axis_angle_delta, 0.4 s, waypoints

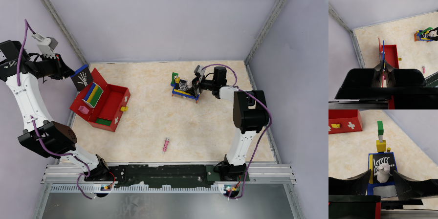R 472 -142 92, 42 86 -29, 90 -44 -1, 70. L 392 416 323, 77 -35 -54, -32 -94 14, 4. Camera -107 -19 862, 48 3 -88, 0 -100 -3

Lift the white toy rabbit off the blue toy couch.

right position: 0.1 0.0 0.2; rotation: -0.17 -0.97 -0.18 0.4
left position: -0.1 0.0 0.1; rotation: 0.78 -0.60 0.19 0.5; gripper: 0.0
